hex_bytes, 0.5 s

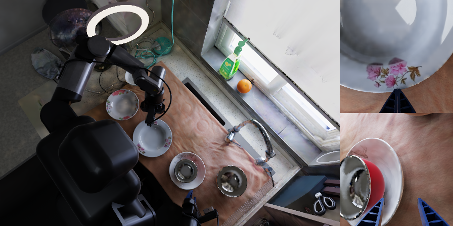R 110 1059 -81, 20 74 64, 38 54 -75, 40. L -94 1088 314, -12 93 -34, -99 -9 10, 0. Camera 1129, 0 96 29, 100 0 0

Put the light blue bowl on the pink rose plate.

8008008008008008009B285C8346467FC7EE8019A9
